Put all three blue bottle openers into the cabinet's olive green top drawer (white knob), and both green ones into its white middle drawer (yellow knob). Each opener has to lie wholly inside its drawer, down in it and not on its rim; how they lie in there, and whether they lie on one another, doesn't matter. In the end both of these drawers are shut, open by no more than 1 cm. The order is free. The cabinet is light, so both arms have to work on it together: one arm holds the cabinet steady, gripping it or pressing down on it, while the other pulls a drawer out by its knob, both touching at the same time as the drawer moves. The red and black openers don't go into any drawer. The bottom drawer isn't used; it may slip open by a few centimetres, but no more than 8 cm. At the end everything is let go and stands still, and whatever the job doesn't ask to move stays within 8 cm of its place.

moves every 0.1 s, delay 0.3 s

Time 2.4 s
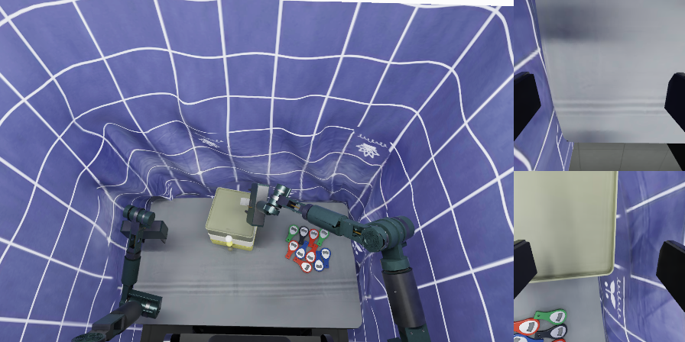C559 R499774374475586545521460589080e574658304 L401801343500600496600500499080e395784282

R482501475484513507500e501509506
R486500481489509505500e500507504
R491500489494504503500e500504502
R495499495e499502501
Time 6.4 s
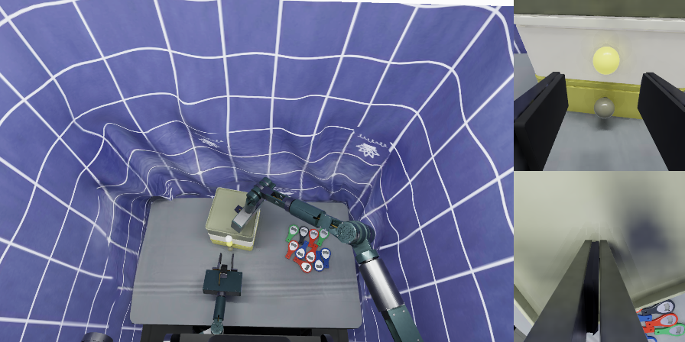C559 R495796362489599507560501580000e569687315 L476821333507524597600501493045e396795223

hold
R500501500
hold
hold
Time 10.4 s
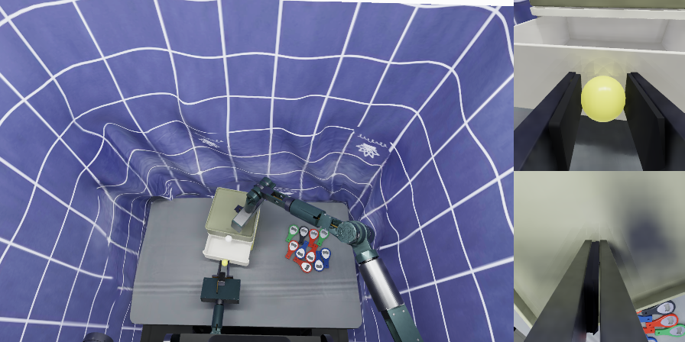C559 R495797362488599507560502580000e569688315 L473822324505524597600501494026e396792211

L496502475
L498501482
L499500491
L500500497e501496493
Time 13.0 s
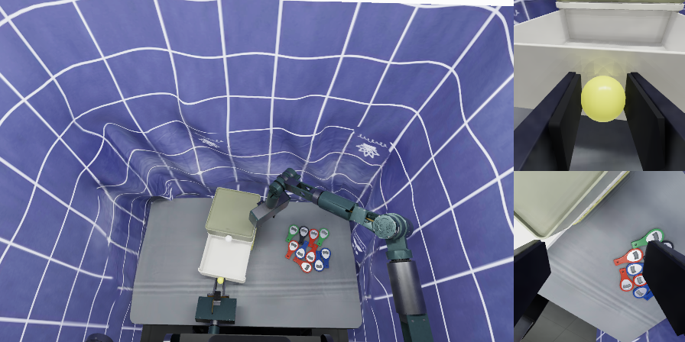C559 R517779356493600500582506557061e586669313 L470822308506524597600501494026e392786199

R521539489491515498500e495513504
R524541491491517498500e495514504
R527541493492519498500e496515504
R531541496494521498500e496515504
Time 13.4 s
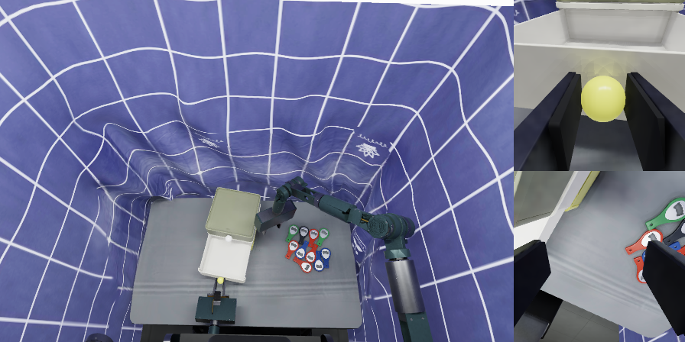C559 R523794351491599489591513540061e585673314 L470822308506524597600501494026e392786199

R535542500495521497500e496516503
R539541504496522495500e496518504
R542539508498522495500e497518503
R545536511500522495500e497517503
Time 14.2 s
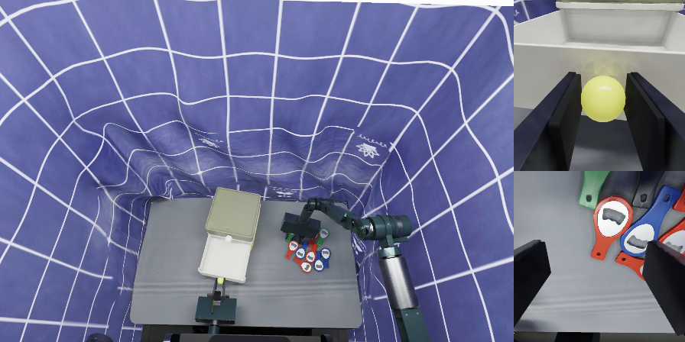C559 R553828352488598483596507474061e581687317 L470822308506524597600501494026e392786199

R549517518504516493500e500513501
R544512516504514495500e500512501
R538508515505512495500e500509500
R532506512504509496500e500507500
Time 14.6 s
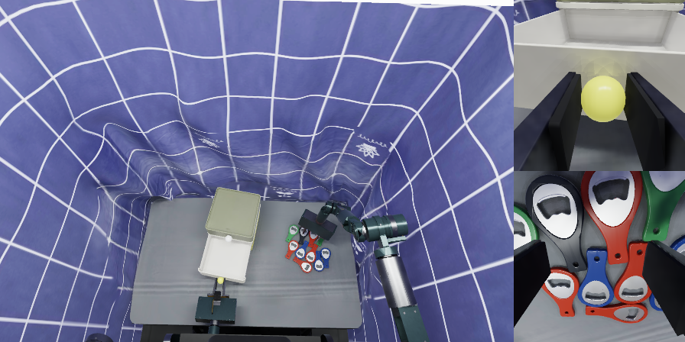C559 R574838359493599492584501446061e581693318 L470822308506524597600501494026e392786199

R523504509503506497500e500506500
R514502505502503498500e500503500
R504501501e500501500
R501500500
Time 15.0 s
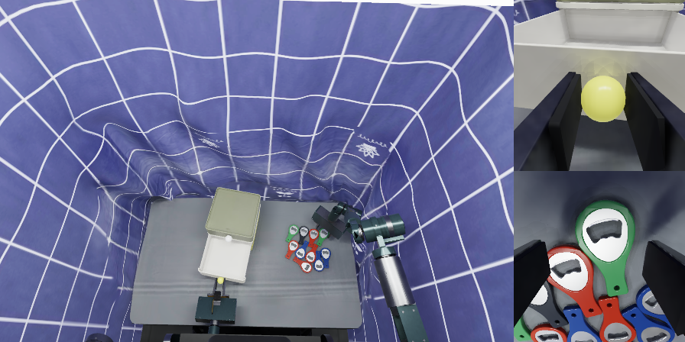C559 R590841365499600499574500433061e581697318 L470822308506524597600501494026e392786199

hold
hold
hold
R501509502
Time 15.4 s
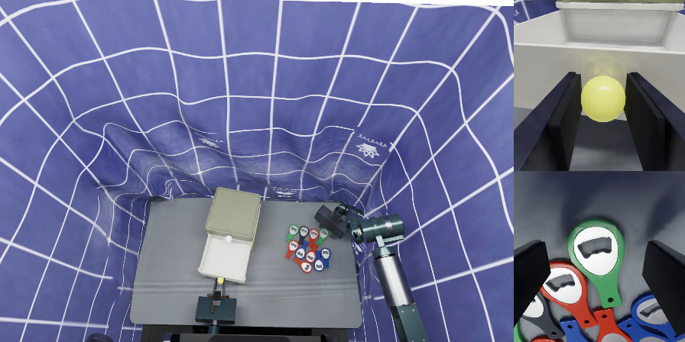C559 R592842366500600500573500431061e581698319 L470822308506524597600501494026e392786199

R502517503
R501515501
R501510500500501500500
R500508500
R500508500
R501505500500500500460
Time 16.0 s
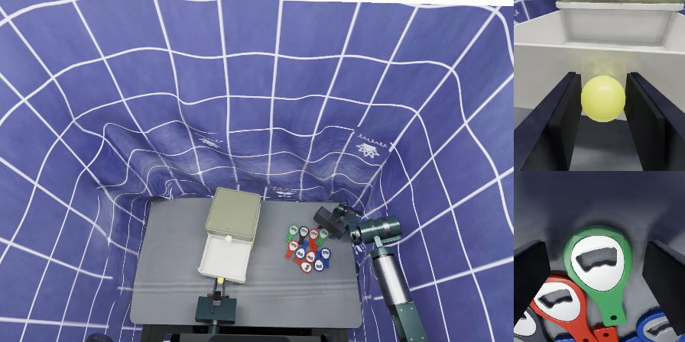C559 R592847366500600500573500432061e582703319 L470822308506524597600501494026e392786199

R501501500500500500460e506500501
R500500500500500500460e505499501
R500500500500500500460
R500500500500500500460
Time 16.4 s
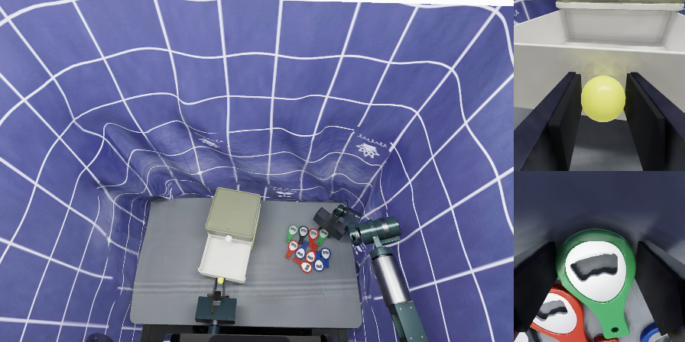C559 R592849366500600500573500431049e582705319 L470822308506524597600501494026e392786199

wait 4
R499488500
R498477499500498500490
R482471492501491501490
R466469485502486502490
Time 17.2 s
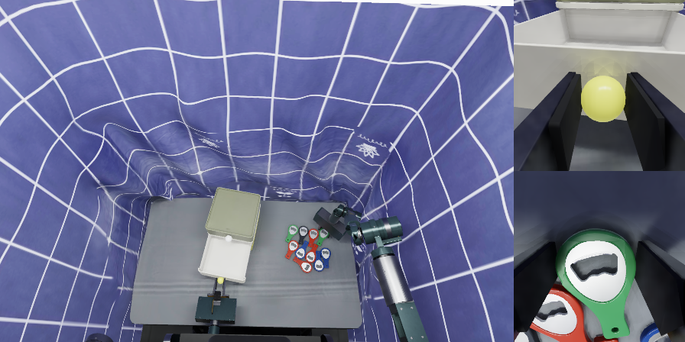C559 R592849366500600500572500431049e583703319 L470822308506524597600501494026e392786199

R455472479502484503490
R451476476503483503490e493465490
R449477475503483503490e495468490
R448477475502483504490
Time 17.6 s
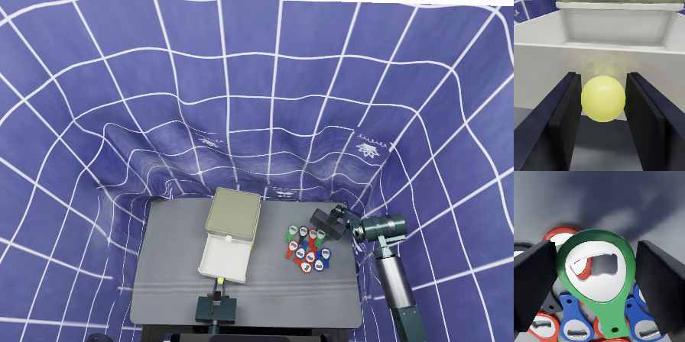C559 R583838361498600501582502443049e579691317 L470822308506524597600501494026e392786199

R449477475502483504490
R449477475502483503490
R449478475502482503490
R450478475502482503490
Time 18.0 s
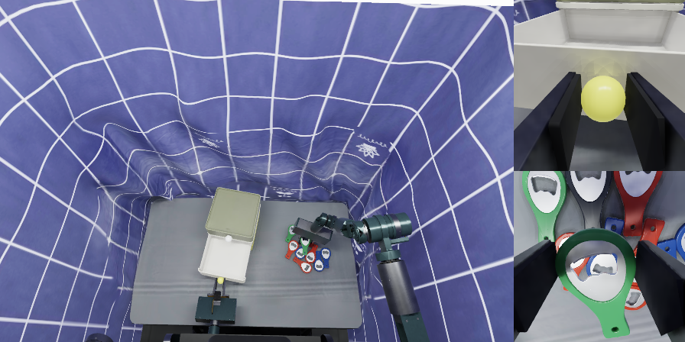C559 R561828351493600504594508467049e575677312 L470822308506524597600501494026e392786199

R450478475503483503490
R450478475503482503490e490483486
R450478475502482503490e490486487
R448478475502483503490
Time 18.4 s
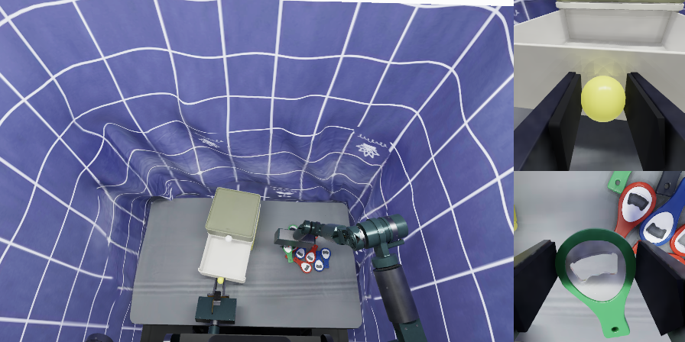C559 R539818341487599505599513493049e568668306 L470822308506524597600501494026e392786199

R447482477503482503490
R445486480503482503490e486499492
R443490484502482503490e496510505
R441493488502482504490
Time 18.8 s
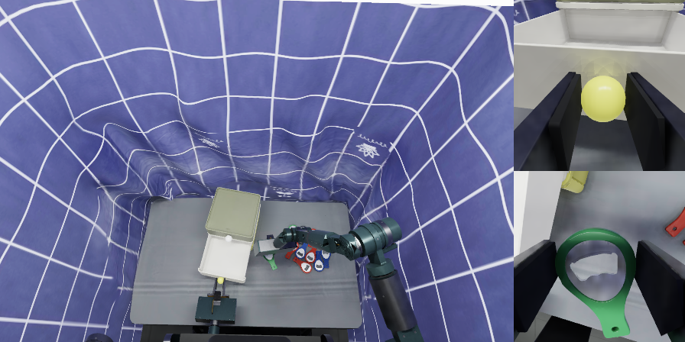C559 R517809331481598504596517521049e562663300 L470822308506524597600501494026e392786199

R440499490502482504490
R440503490502482503490
R455514492501489503490
R471525493500494503490
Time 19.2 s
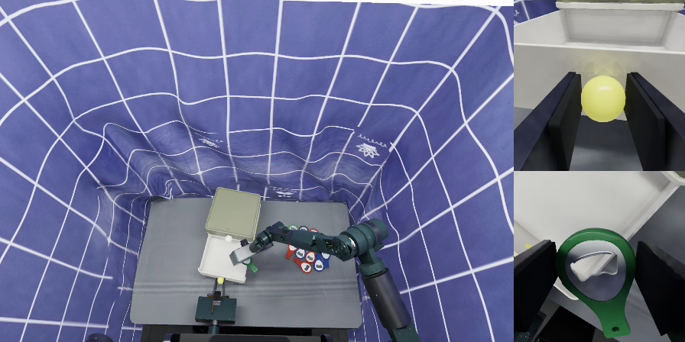C559 R492805326476597503585519549049e559668302 L470822308506524597600501494026e392786199

R487532495499497501490
R495534496
R500528498
R500522498
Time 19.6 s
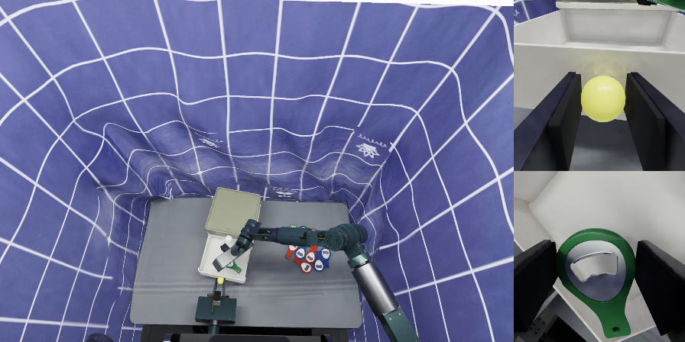C559 R476813324473596501575520563049e560687311 L470822308506524597600501494026e392786199

R500516499
R500512499
R500506499
hold
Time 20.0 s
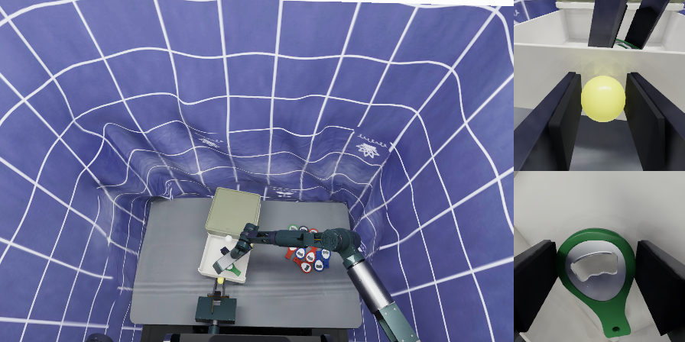C559 R475824324473596501575521563049e560699313 L470822308506524597600501494026e392786199

hold
hold
R500500500500500500514
R500500500500500500511
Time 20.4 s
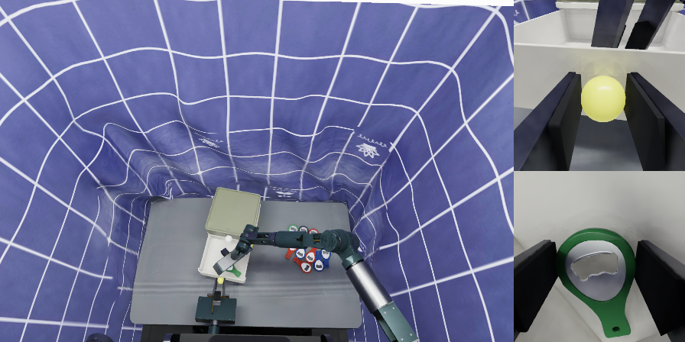C559 R475826323473596500575521562049e560701313 L470822308506524597600501494026e392786199

hold
hold
hold
hold
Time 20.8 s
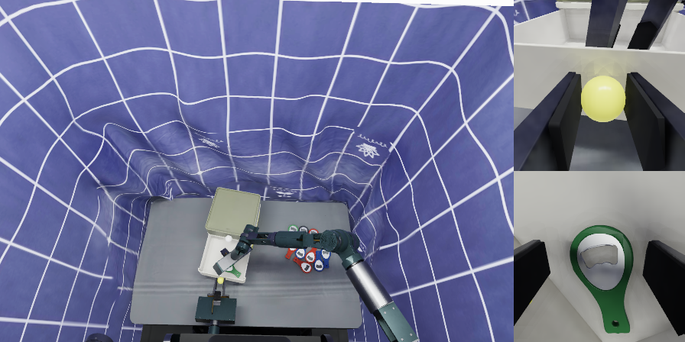C559 R475826323473596500575521562061e560701313 L470822308506524597600501494026e392786199

hold
R500482500
R500465500
R512459503500504498500
R525459503499508497500
R541472503498513495500e525463502
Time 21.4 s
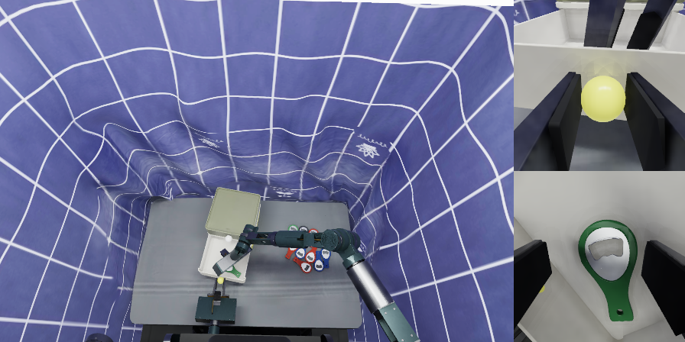C559 R475822322473596500575521563060e562697313 L470822308506524597600501494026e392786199

R555485504498518493500e526468501
R559489503497519492500
R559488504497519492500
R552489503498517494500
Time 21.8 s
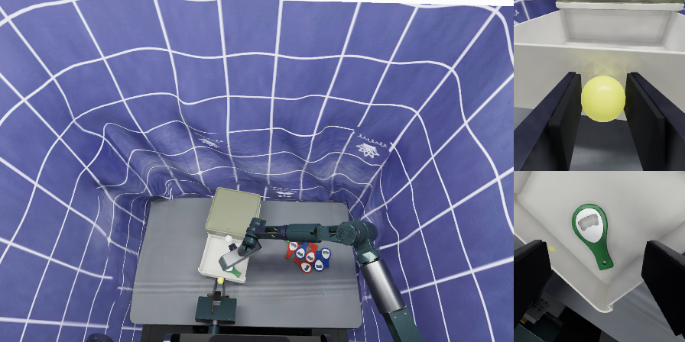C559 R488807322479598501586518548060e569681313 L470822308506524597600501494026e392786199

R546491503498515494500
R525495502499508496500
R506499502
R500500500
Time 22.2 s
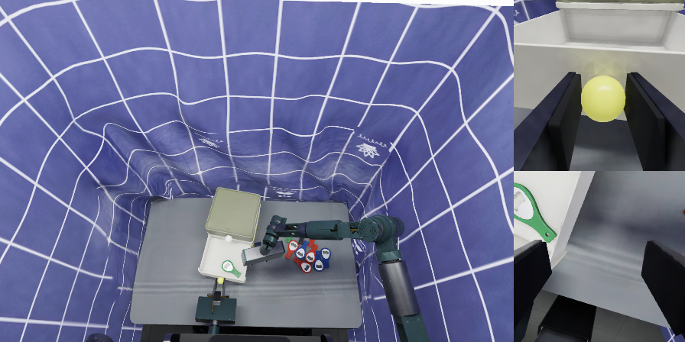C559 R512803322490599500597510522060e578670312 L470822308506524597600501494026e392786199

hold
R502503502499502500500e501502501
R509510507498507499500e500506503
R516519514497513497500e497511504
R523528520495519495500e494518506
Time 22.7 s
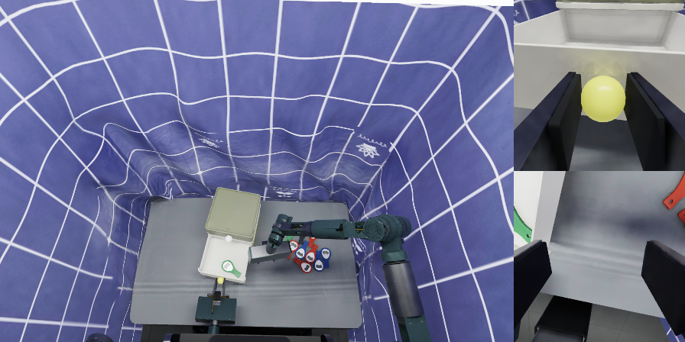C559 R516802323492600500598508517060e580668311 L470822308506524597600501494026e392786199

R529534525495523494500e493523507
R533538530496525494500e492526507
R535539534497527494500e492529507
R535539537499528495500e492531506
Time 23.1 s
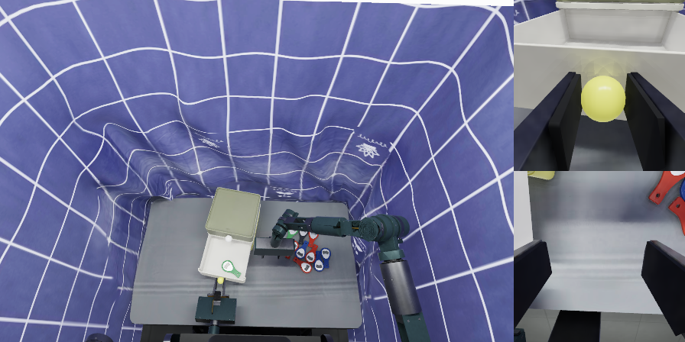C559 R524811330496600495600503493060e579673313 L470822308506524597600501494026e392786199

R533537539501527496500e492532505
R530533540502524496500e492532504
R525528540503521498500e493531503
R520523537504519499500e494528501
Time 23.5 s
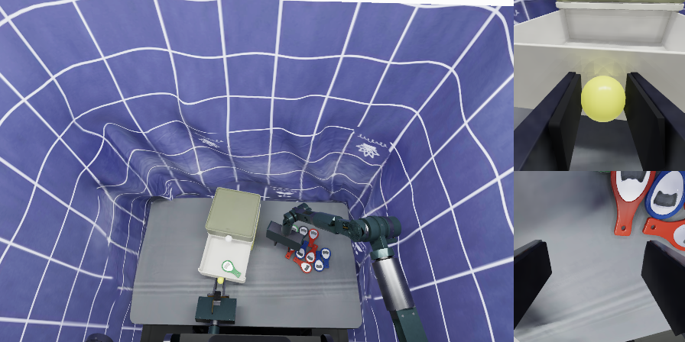C559 R539828345501600492588495452060e576686316 L470822308506524597600501494026e392786199

R515518533504516500500e495525500
R509514527504511501500e496520500
R506509520503508500500e498515500
R503505511502504500500e499509500
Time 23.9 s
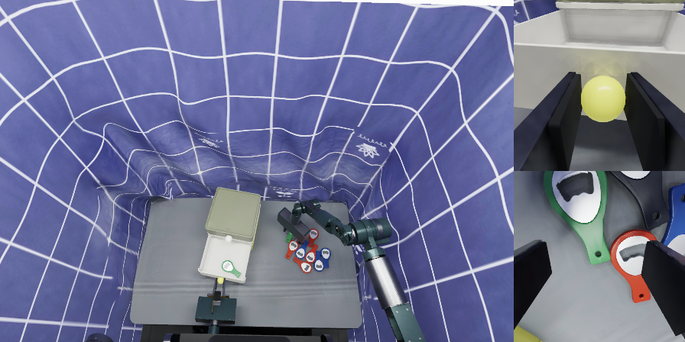C559 R549839361501600496567497426060e573698317 L470822308506524597600501494026e392786199

R500502504e499503500
hold
hold
hold
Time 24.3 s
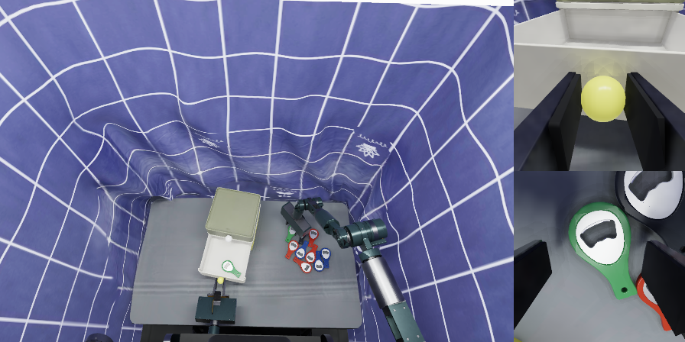C559 R551842369500600500559500419060e572704317 L470822308506524597600501494026e392786199

hold
R501508499499501500500
R501515498
R501513498
R501509498
R500507499
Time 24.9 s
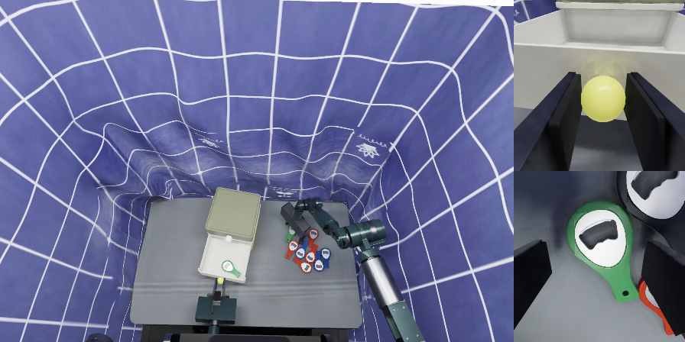C559 R551844368500600500559500419060e572705317 L470822308506524597600501494026e392786199

R500507500e507507503
R500503500500501500460e507504503
R499501500500501501460
R500500501500500500460
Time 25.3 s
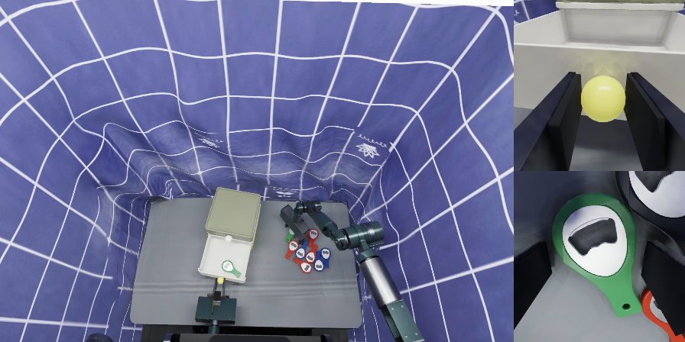C559 R552849368501600500559499420060e572709317 L470822308506524597600501494026e392786199

R501500500500500500460
R500500500500500500460
hold
hold
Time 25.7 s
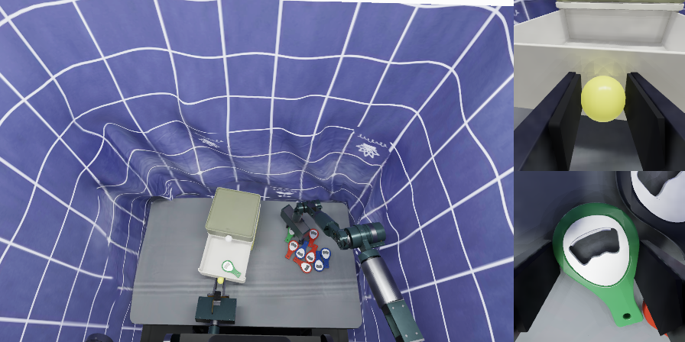C559 R552849368500600500558500419049e574710318 L470822308506524597600501494026e392786199

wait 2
R499487499
R499475498500498500490
R489467487502491502490
R479463474502485503490
R472463464501483502490
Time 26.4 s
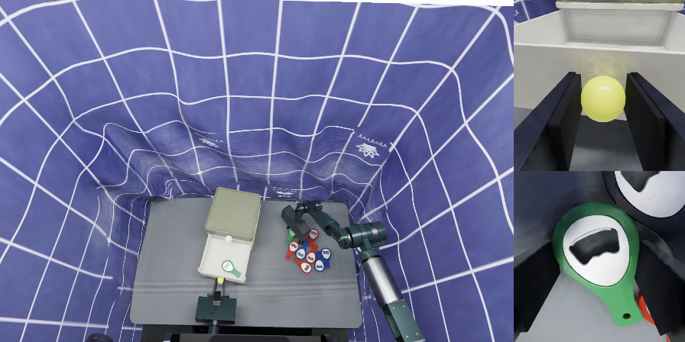C559 R552846367501600499559499419048e574706317 L470822308506524597600501494026e392786199

R469465460502481503490
R468466458502480503490e500459489
R468467459502481503490e500463487
R466467459502481504490
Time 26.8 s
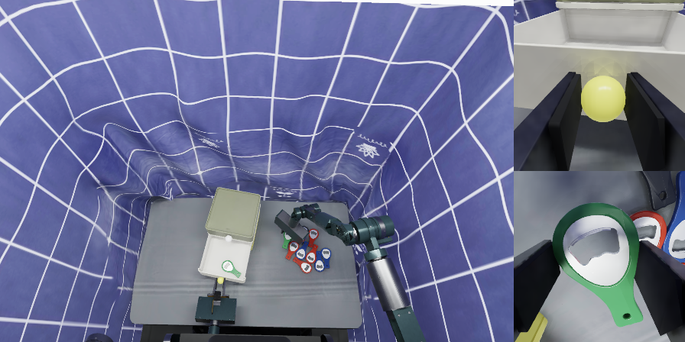C559 R542832355497600501575503435048e571687314 L470822308506524597600501494026e392786199

R468467459502481503490
R462471463502480503490
R456475467502479503490
R448483474502479503490
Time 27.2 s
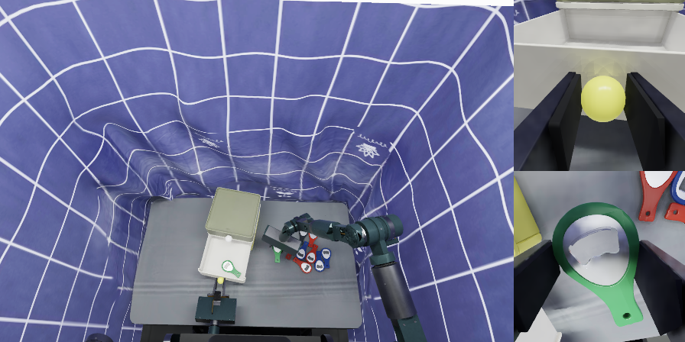C559 R528817337491600502591509460048e569671308 L470822308506524597600501494026e392786199

R442489482503479503490e484508497
R439495488503480503490e487521505
R437499492501481503490
R448509493501484503490
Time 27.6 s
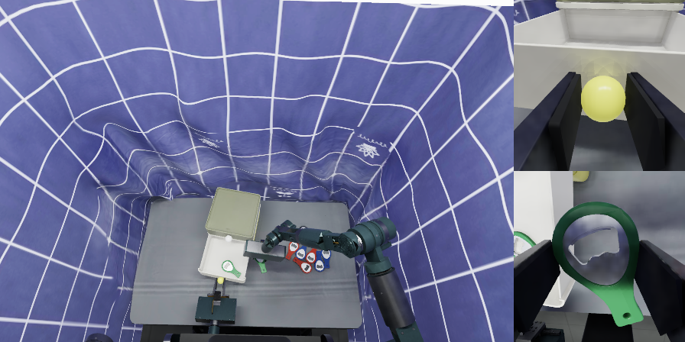C559 R507808325486599503599514492048e563666303 L470822308506524597600501494026e392786199

R456517494500487504490
R475528494499493502490
R491535496
R498530497
